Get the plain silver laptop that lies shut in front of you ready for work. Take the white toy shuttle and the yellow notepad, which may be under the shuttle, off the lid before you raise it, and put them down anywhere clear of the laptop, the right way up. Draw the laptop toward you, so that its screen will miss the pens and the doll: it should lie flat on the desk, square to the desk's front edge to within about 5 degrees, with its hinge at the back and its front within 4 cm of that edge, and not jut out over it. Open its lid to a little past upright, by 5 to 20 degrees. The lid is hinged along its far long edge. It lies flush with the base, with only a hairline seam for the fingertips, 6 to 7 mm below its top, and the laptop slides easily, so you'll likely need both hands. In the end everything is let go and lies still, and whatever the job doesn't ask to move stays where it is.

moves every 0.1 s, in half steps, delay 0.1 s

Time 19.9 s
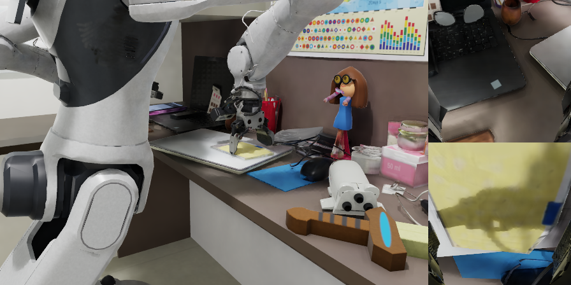C516 R526580503499600499583501556119e548477440 L456548582592530525526500404120e354508506

R500506498
hold
hold
hold
R498502500500500500480
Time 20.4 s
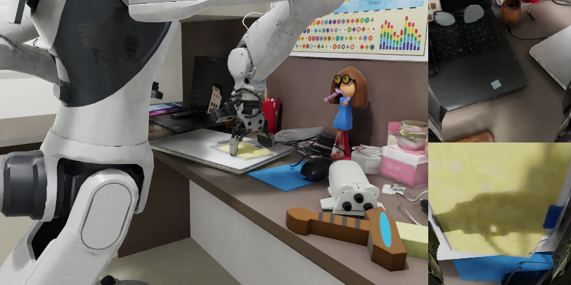C516 R526581503499600499583502556119e548478440 L456548582592530525526500404120e354508506

R498500500500500500480
R500500500500500500487
R502500500500500500492
R502500500500500500492
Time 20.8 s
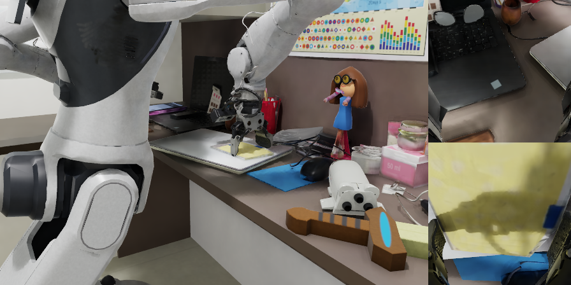C516 R526581503499600499583502556108e548478440 L456548582592530525526500404120e354508506

R502500500500500500492
R500490500500500500460
R500480500
R500468500500500500460
R500464500500500500460
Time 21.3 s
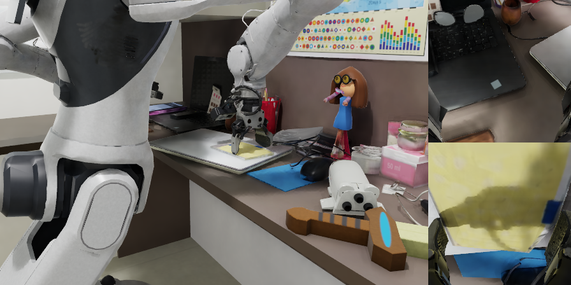C516 R526579502499600498583502556097e548476440 L456548582592530525526500404120e354508506

R500476500500500500460
R500490500500500502460
R500498500500500502460
R500500500500500500460
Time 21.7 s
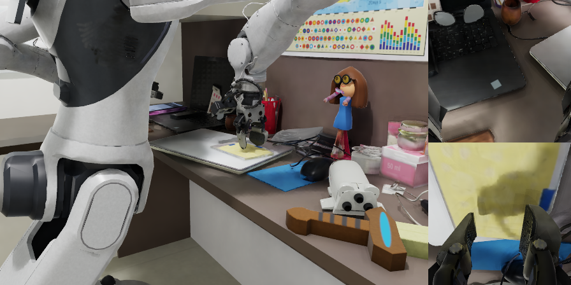C516 R526575502499600498583502556038e548474439 L456548582592530525526500404120e354508506

R500500500500500500469
R500500500500500500484
hold
hold
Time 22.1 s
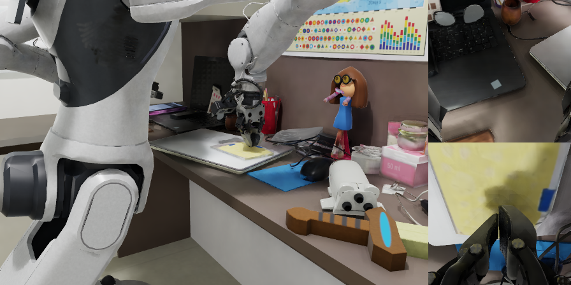C516 R526575502499600499583502556000e548474439 L456548582592530525526500404120e354508506

hold
R481500525500500500540
R463500547500500500540
R467500538500500500540
R469500536500500500528
R463500547500500500515
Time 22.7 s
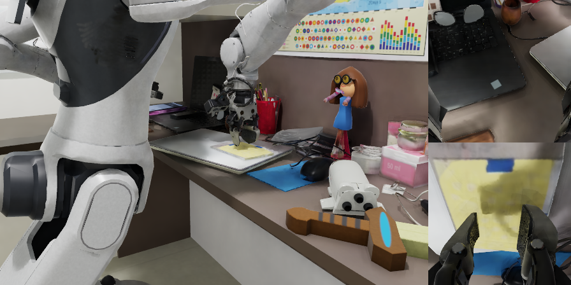C516 R521575509499600499583501556045e546476446 L456548582592530525526500404120e354508506

R456500553500498502506e482526547
R458502550e481530545
R461502547
R464500543
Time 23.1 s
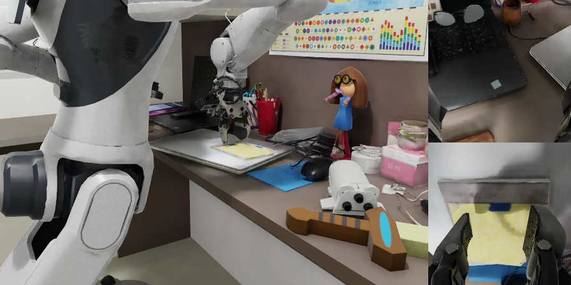C516 R514575518499600498583502556055e543480454 L456548582592530525526500404120e354508506

R473500535
R482502520
R487506515
R488508513
